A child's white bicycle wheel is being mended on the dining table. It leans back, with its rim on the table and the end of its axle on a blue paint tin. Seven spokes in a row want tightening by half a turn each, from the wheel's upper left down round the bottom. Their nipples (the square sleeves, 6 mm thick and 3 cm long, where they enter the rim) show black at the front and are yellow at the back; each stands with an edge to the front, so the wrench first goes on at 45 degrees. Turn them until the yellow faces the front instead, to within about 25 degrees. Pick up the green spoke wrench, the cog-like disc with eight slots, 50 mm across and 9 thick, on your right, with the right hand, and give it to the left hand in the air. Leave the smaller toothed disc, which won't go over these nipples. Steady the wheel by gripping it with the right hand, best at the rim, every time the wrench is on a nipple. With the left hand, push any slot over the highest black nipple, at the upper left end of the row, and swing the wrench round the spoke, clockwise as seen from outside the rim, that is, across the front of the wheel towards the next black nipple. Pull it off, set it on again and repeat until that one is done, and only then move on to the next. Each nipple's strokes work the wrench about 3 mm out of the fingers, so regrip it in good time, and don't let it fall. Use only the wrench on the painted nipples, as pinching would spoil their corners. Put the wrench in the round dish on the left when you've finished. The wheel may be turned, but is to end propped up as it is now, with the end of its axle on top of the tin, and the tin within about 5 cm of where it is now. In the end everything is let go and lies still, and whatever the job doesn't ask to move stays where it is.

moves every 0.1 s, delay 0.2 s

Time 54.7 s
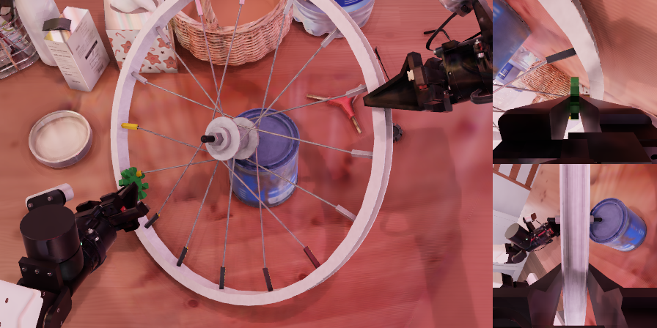C561 R530643351417556509447429455022 L452696353534540585419558505009

L494496487482510499491
L497500489481507496491
L499501491480506494491
L499500492481505494491
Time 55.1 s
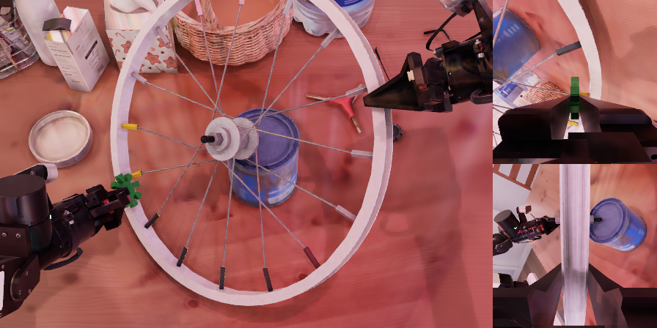C561 R530643351417556509447429455022 L451693349545557569420560503009

L500501493481505493491
L502504493480505493491
L503505494480505493491
L504506495481505494491
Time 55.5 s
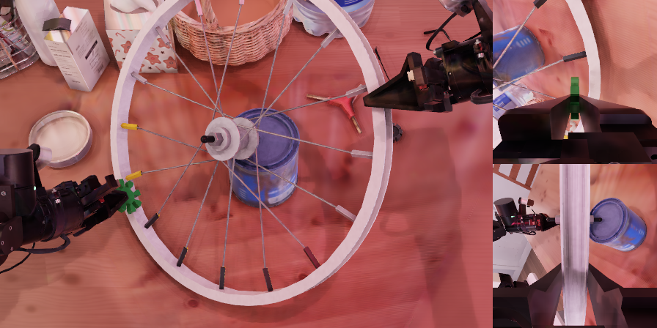C561 R530643351417556509447429455022 L451693347555567550426566492009

L504506495481506494491
L504505494481506493491
L505505493480506493491
L505505493480505493491
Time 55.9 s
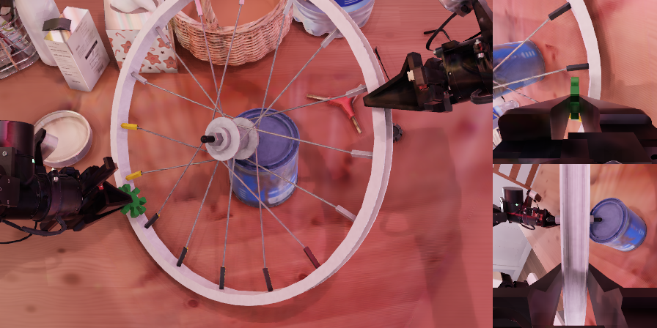C561 R530643351417556509447429455022 L452694346563572529430569480009

L503503494487503495491
L501501495494501498491
L500499498
hold
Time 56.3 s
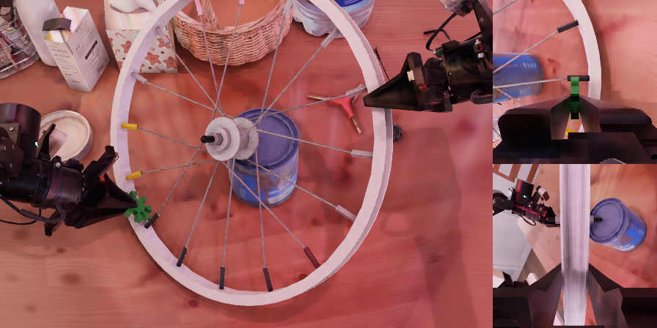C561 R530643351417556509447429455022 L453696344569571511434569470009

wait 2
L505503498
L509506496
L509505496505495501491
L507502498510489504491
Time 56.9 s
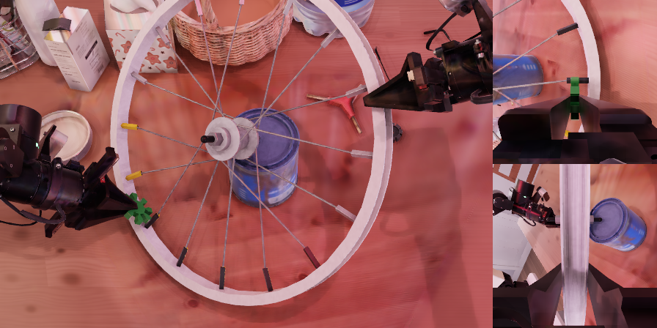C561 R530643351417556509447429455022 L454697344569571510434569470009

L503499500514485506491
L501498501515483506491
L501498501515483506491
L501498500514482506491
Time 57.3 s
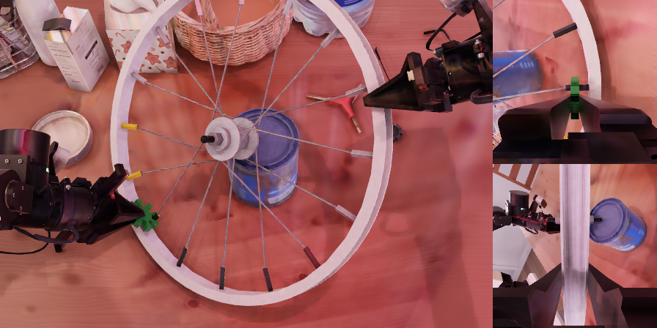C561 R530643351417555509447428455022 L456698342563572528434569471009

L501498500514482506491
L501498500514483506491
L501498500515483506491
L501499500516482506491
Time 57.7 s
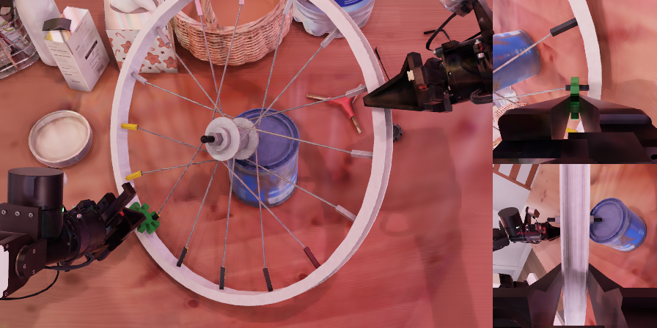C561 R530643351417555509447428455022 L457698341548570553433568470009

L501499500516482506491
L500498500516482505491
L500498500516482505491
L500498500516482506491
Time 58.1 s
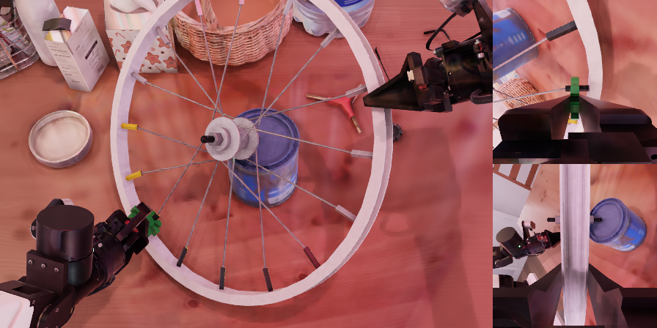C561 R530643351417555509447428455022 L457698340530561573433568470009

L496494499505494501491
L493490498494506496491
L490487497488513493491
L488487496486515494491
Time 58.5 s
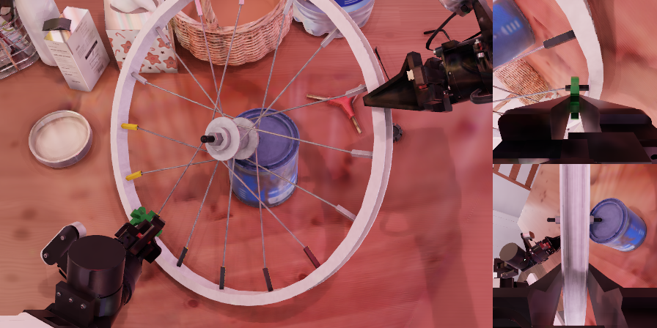C561 R530643351417556510447428455022 L458698339518554582433568470009

L491493495485515495491
L496497495485516495491
L499501496486516494491
L500501497486515494491
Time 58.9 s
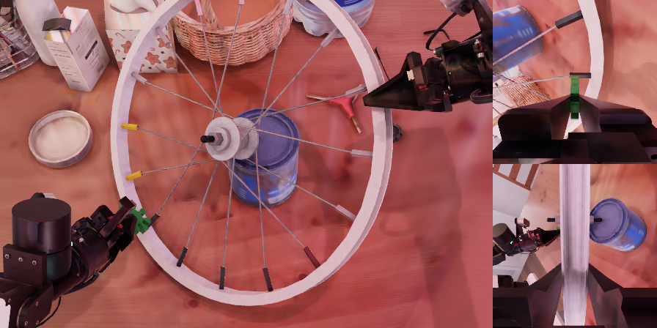C561 R530643351417556510447428455022 L454693339538565566434569470009

L501502498486516494491
L501502498486516494491
L501503498486516494491
L502503497486516494491
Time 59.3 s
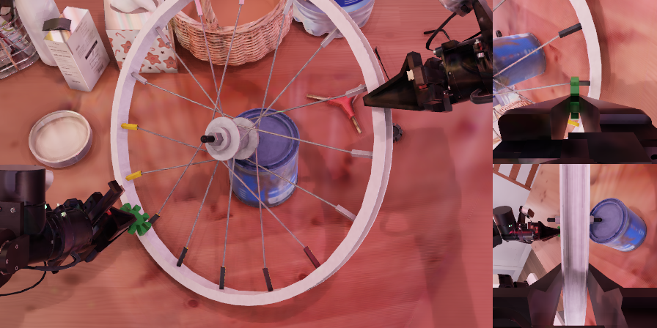C561 R530643351417556510447428455022 L454693338555571544435569469009

L503504498486516494491
L503505497485516494491
L502503496490511496491
L501501495496505498491
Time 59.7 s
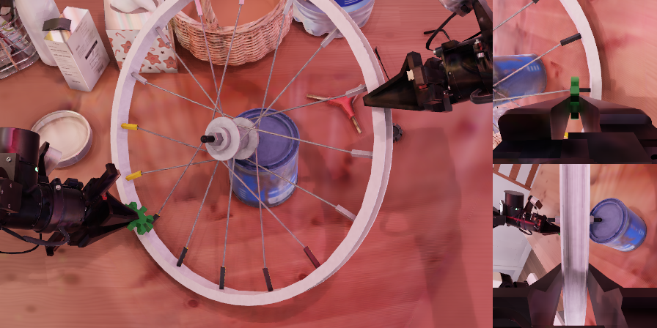C561 R530643351417556510447428455022 L455694339567572520435569470009

L500500496
L500500499
hold
hold
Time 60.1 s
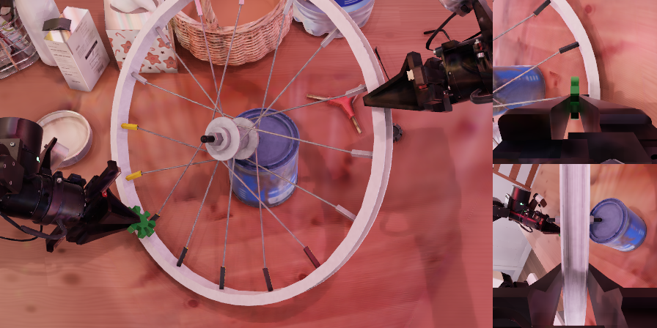C561 R530643351417556510447428455022 L455695338570571510434569470009

hold
L503503503
L506507506
L507508505504495502491
L506507503509489505491
L503504501512485507491
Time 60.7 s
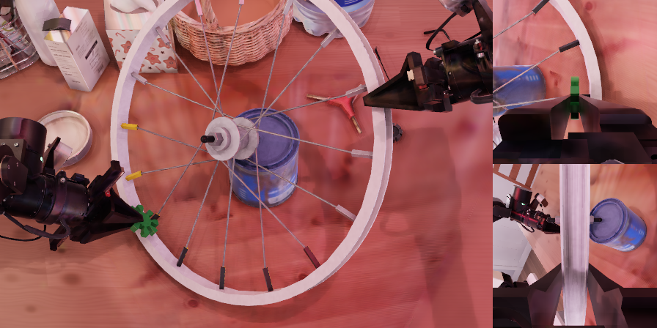C561 R530643351417555510447428455022 L457696339570571512435570471009

L503502502514483507491
L502501502514483506491
L502501502514482506491
L502501502514482507491
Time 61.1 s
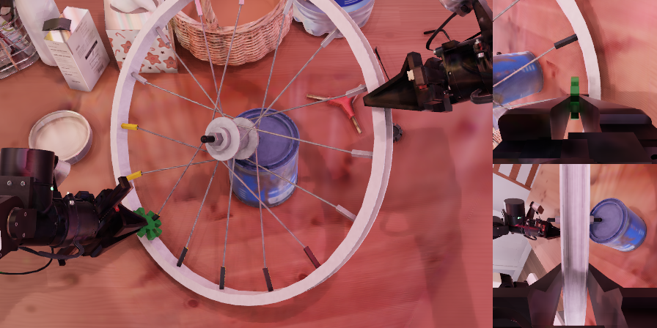C561 R530643351417555510447428455022 L458697338560572534434569471009

L502501502515482507491
L502501503515482507491
L501501503516482506491
L501501503516482506491
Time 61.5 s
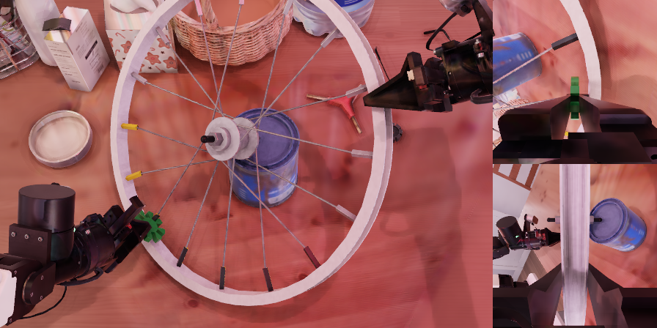C561 R530643351417555510447428455022 L459698338545568558434569470009

L501501503516482506491
L500501503516482506491
L500500502516482506491
L499497498504493501491
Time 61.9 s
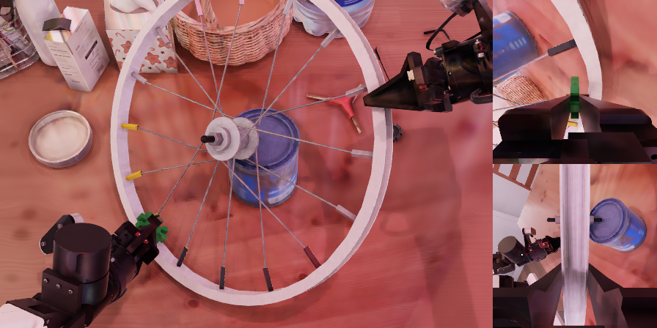C561 R530643351417555510447428455022 L460699338525558577433568471009

L497494495493505496491
L497491489487513493491
L495491486486514494491
L490491493486514495491
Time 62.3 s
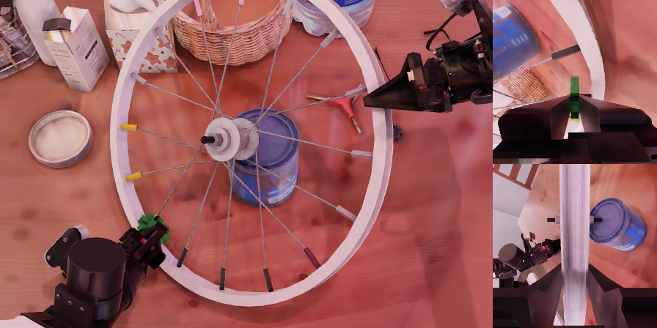C561 R530643351417555509447428454022 L461698336524557579434569470009

L487492500485515495491
L485494508485515496491
L487496511486516495491
L492500506491511497491
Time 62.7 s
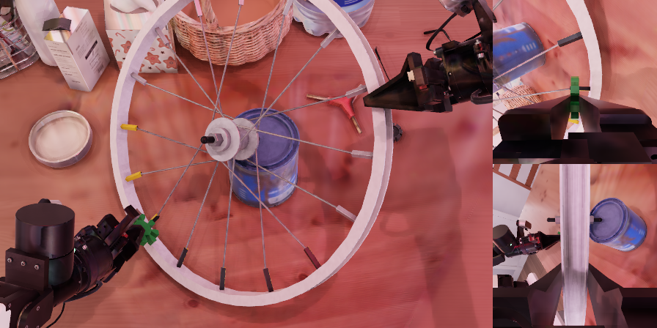C561 R530643351417555509447428454022 L457694336542566562435570469009

L496503506492510497491
L497503508491510497491
L495502511491510497491
L497502504494506499491
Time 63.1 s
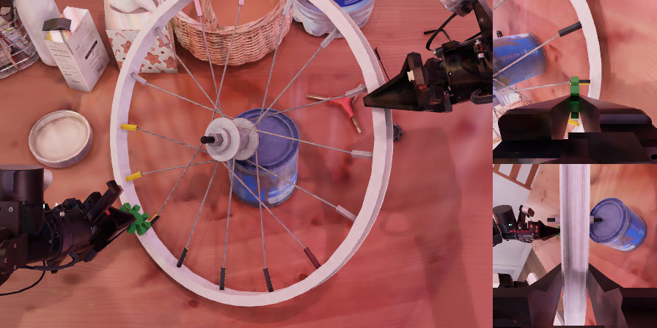C561 R530643351417555509447428455022 L454693339554571545435570469009

L499504502494507498491
L500504504493508498491
L500505506492509497491
L500504502493507498491
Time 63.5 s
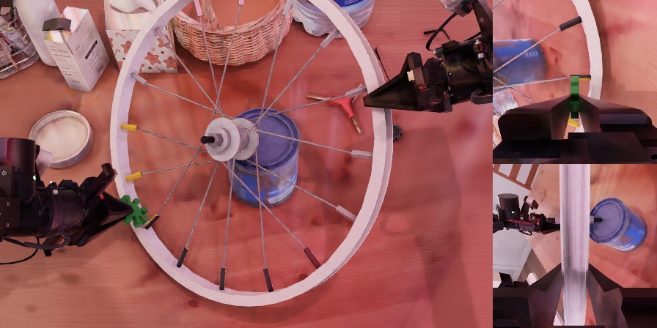C561 R530643351417555509447428455022 L453693342561572534435569470009

L501505501491510496491
L502505501488513495491
L502505498490510496491
L502503494494505498491
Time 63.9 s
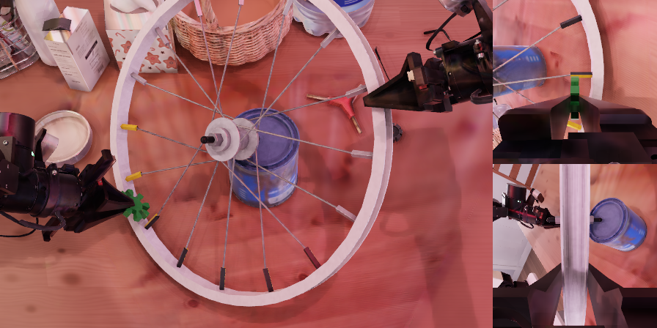C561 R530643351417555509447428455022 L453694345567571519435570470009

L501501496
hold
L500502499
L500502499
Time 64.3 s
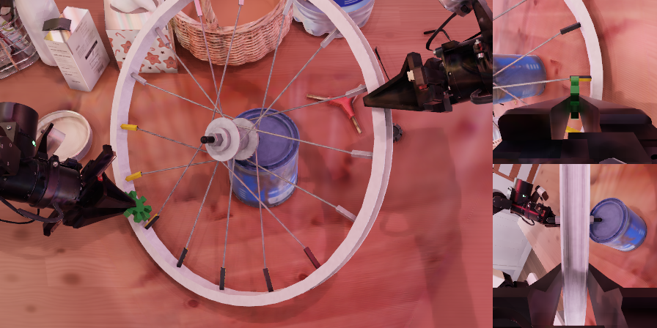C561 R530643351417555509447428455022 L453695344570570511435570470009

hold
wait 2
L505504498
L509508495
L509508495505494503491
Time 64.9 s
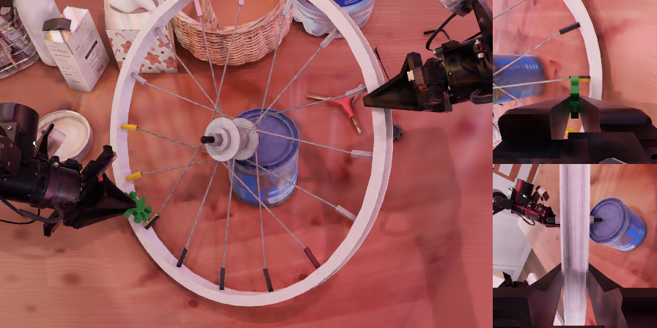C561 R530643351417555509447428455022 L454695344570570510435569470009

L507504497511489505491
L503499500514485507491
L502497501514483506491
L502497500515483506491
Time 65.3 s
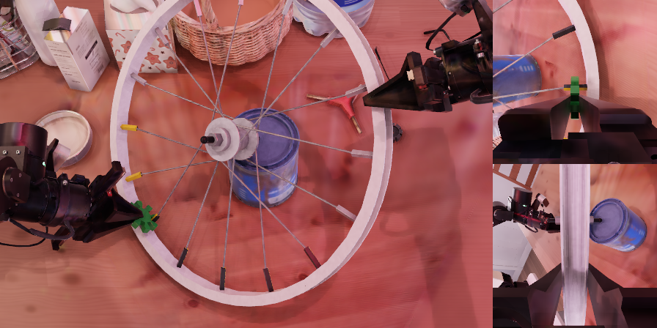C561 R530643351417555510447428455022 L456698342566572522434569471009

L502497500515483506491
L502497500515483506491
L502497500515482506491
L502498500515482506491
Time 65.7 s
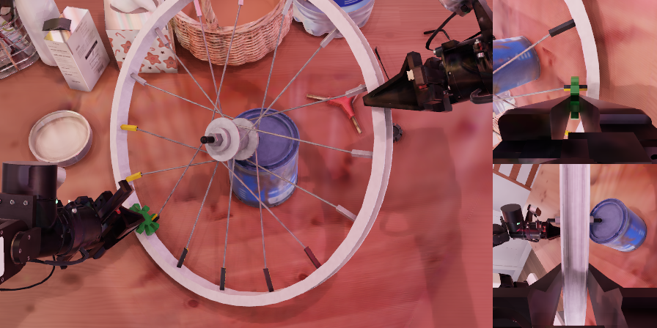C561 R530643351417555510447428455022 L456698340553571547433569470009

L502498500515483506491
L501498500516483506491
L501497500516482505491
L501498500516482505491
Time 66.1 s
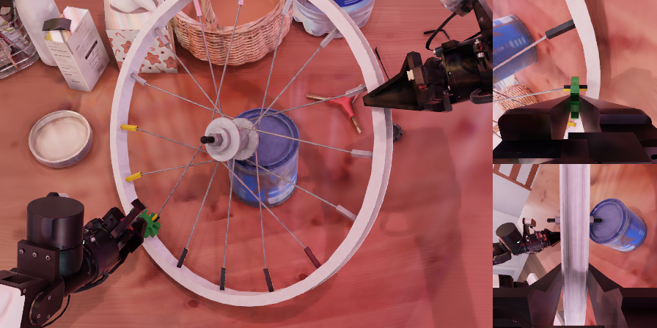C561 R530643351417555510447428455022 L457698339535565568433568470009

L501498500516482506491
L497494499506494501491
L493490498495506496491
L490487496488513493491
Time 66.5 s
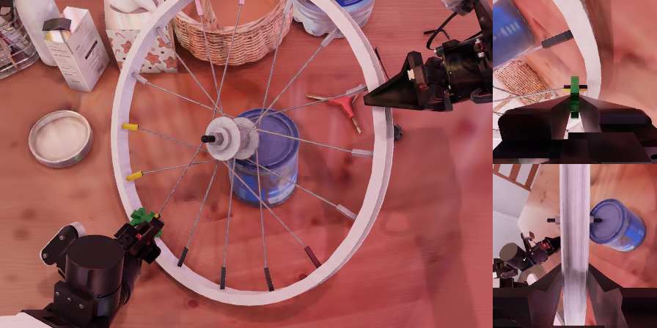C561 R530643351417555510447428455022 L458698339516553583433568469009

L488486496486515494491
L492492495486515495491
L497496495486516495491
L500500496486516494491
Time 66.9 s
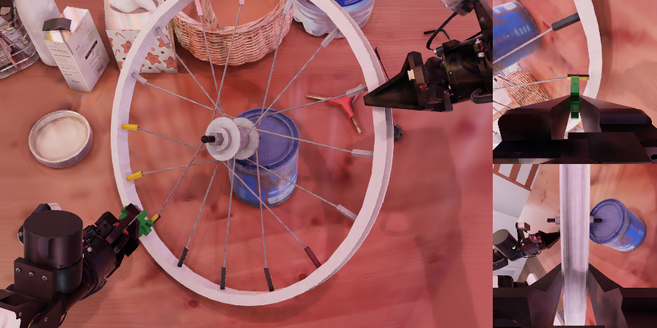C561 R530643351417555510447428455022 L455694338533562571435569469009

L500500498486516494491
L501501498486516494491
L501501498486516494491
L501502498486516494491
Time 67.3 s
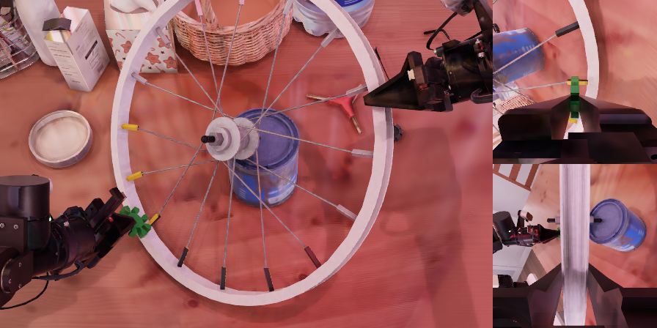C561 R530643351417555510447428455022 L454693337551570550435569469009

L502503498486516494491
L503503498486516494491
L503504498486516494491
L502503496491511496491
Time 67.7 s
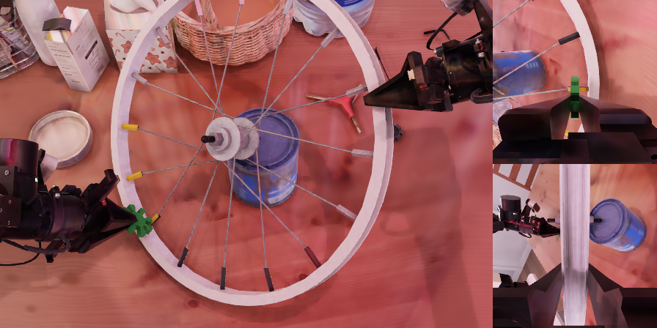C561 R530643351417555510447429455022 L455694338565572525435569469009

L501501495496505499491
L500499497
hold
hold
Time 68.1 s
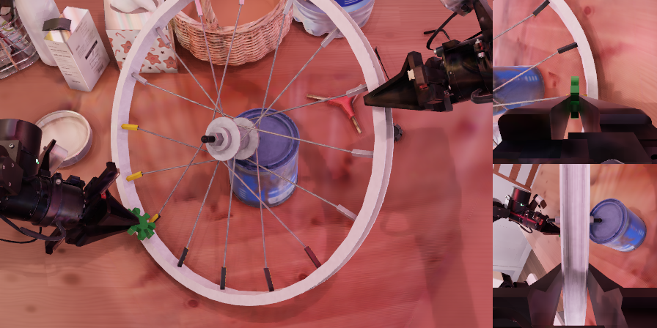C561 R530643351417555510447429455022 L455695338570571510435569469009

hold
L503502503500501500491
L505504506
L505505505
L504505504499500499491
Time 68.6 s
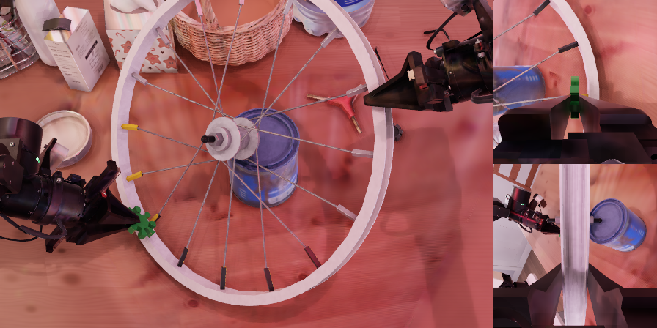C561 R530643351417555510447429455022 L456695338570571510434569469009

L504505504
L503504503
L502502502
hold
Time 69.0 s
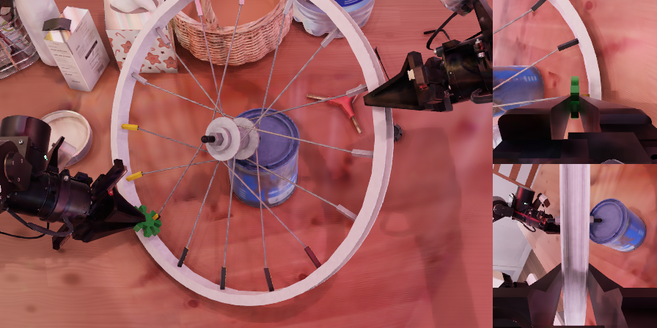C561 R530643351417555510447429455022 L457697340570571509434569470009

L501500501499500500514
hold
hold
L500502499499500500491
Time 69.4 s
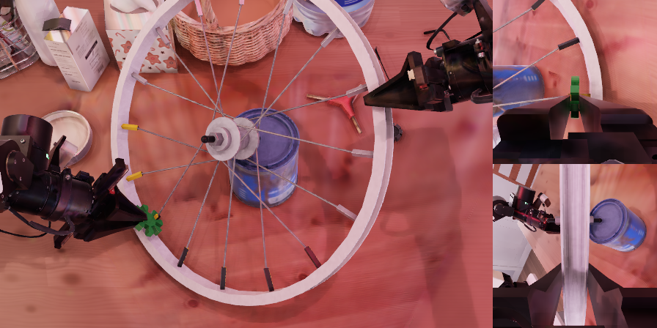C561 R530643351417555510447429455022 L457697340570571509434569470015

L500502499499500500489
L500501499500500500492
hold
hold
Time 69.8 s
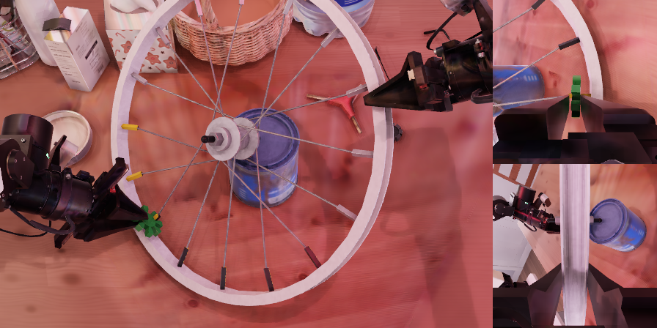C561 R530643351417555510447429455022 L457697340570570508435569469012

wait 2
L501501502
L503502503
L503503503
L503505503
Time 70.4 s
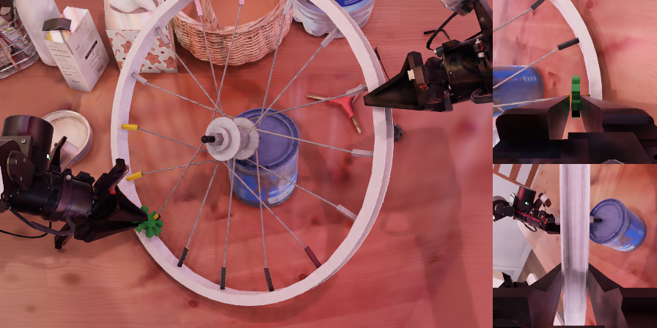C561 R530643351417555510447429455022 L457697340571570508435569469012

L502504502
L501502502
L500501501500500500488
L500501501500500500488
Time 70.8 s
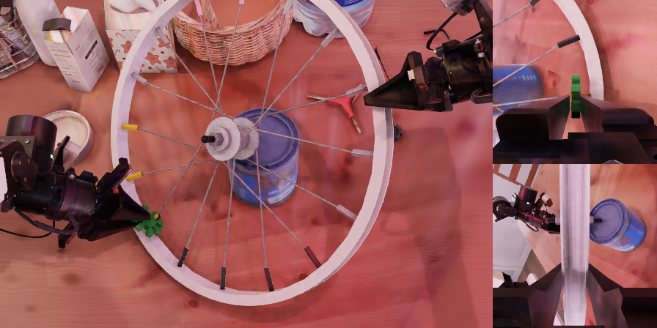C561 R530643351417555510447429455022 L458698341571570509435569469012

L500501500500500500491
L500501500500500500491
L500501500500500500491
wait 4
L500500499505494503491
L500500498511488505491
L500500499514484508491
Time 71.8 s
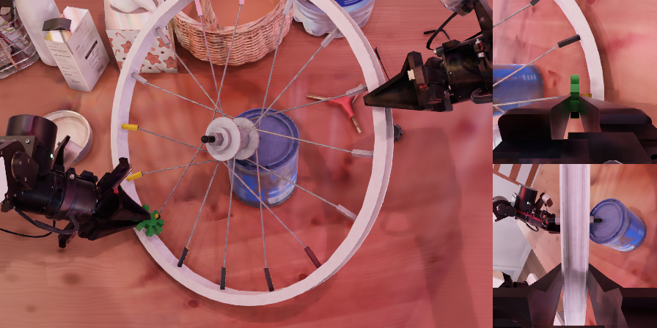C561 R530643351417555510447429455022 L458698341571570510435570469009

L500500500514483508491
L500500500514483507491
L501500500514483507491
L501500500514483507491
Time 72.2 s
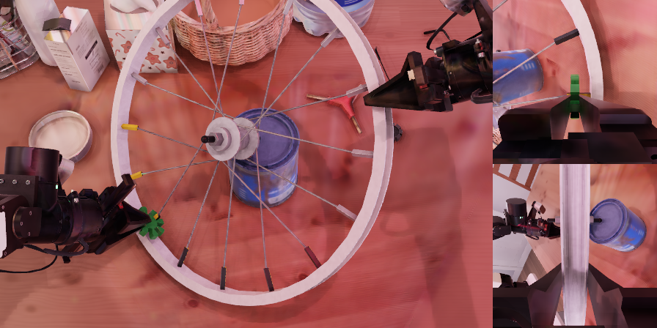C561 R530643351417555510447429455022 L458698340560572535434570471009

L500500500514483507491
L500500500514483507491
L500500500514482507491
L500501500515482507491
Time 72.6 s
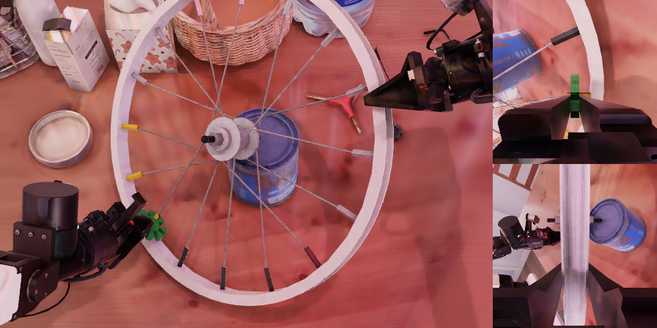C561 R530643351417555510447429455022 L459699340544568559434569471009

L500501500515483506491
L500501501515483506491
L500501501515483506491
L499498497504494502491
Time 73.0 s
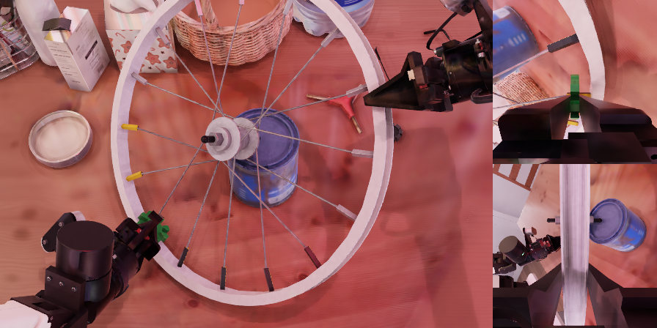C561 R530643351417555510447429455022 L460699339524557578434569470009

L498496493493506496491
L498493487486514494491
L497492485485516494491
L497494486484513492491
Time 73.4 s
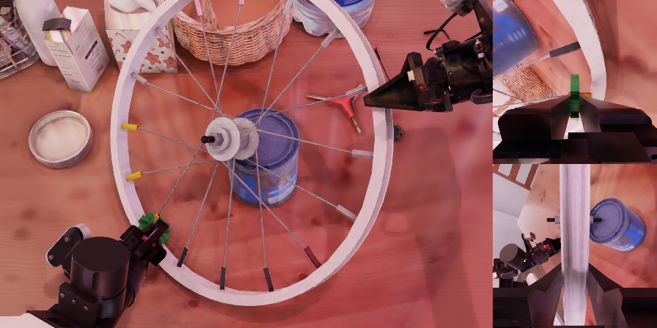C561 R530643351417556510447429454022 L460698338522555580435570470009

L499497489484510490491
L500499491485507489491
L501498493485507488491
L502498495485506488491
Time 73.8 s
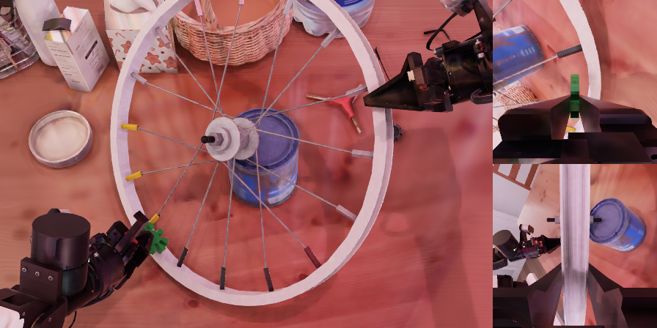C561 R530643351417556510447429454022 L460697333541566563439571465009

L503500495485506487491
L504502495485506487491
L505502496485506487491
L506501497485507487491
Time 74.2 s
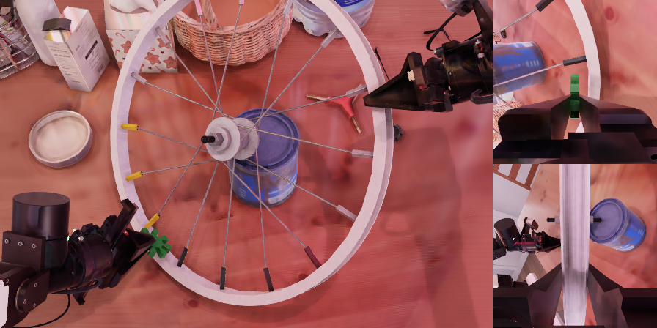C561 R530643351417556510447429454022 L461697332556568546448573456009

L506501496485507487491
L505500496485507487491
L506500495485507487491
L504499496491505492491
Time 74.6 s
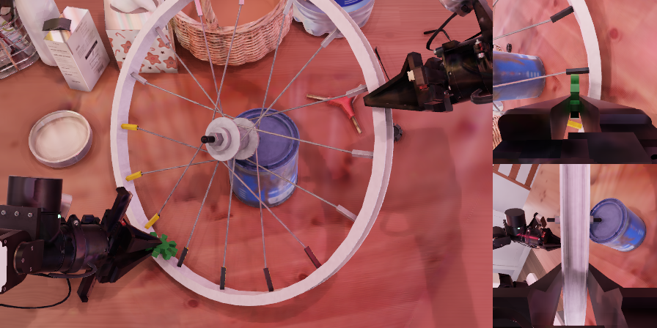C561 R530643351417556510447429454022 L463698331570565528456571445009

L502498496496502496491
L500497499
L499498500
L499498500
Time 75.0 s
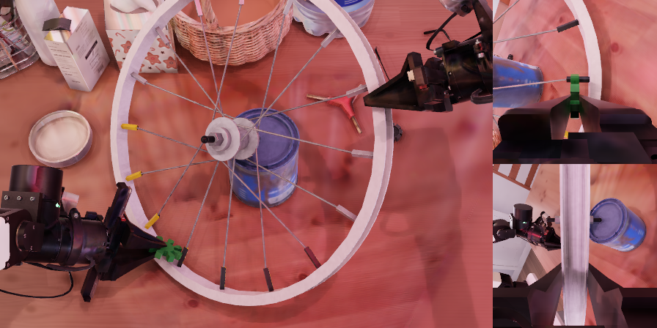C561 R530643351417556510447429454022 L465698330577561518460569439009

L499498500
L499498500
L499498500
hold
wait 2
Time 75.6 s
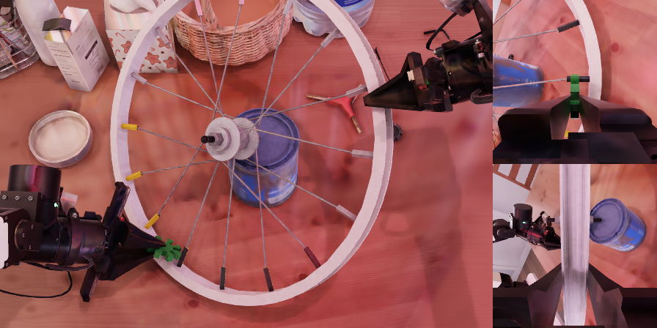C561 R530643351417556510447429454022 L465698330578560518461569439009

hold
L504501499
L509503499501500501491
L509503499504494506491
L507502499507488510491
L504499500508485512491
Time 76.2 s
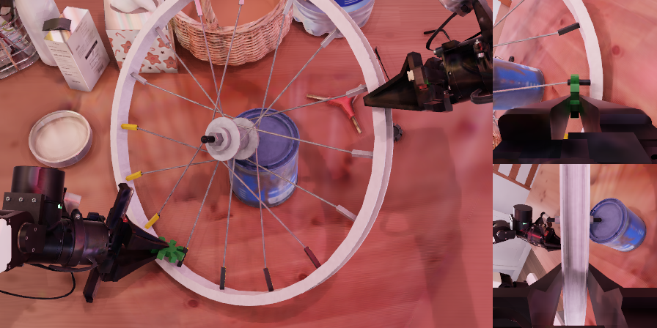C561 R530643351417556510447429454022 L466698330577561519460569440009

L502498500508484512491
L501498500508483512491
L501498500508482512491
L501498500509482513491
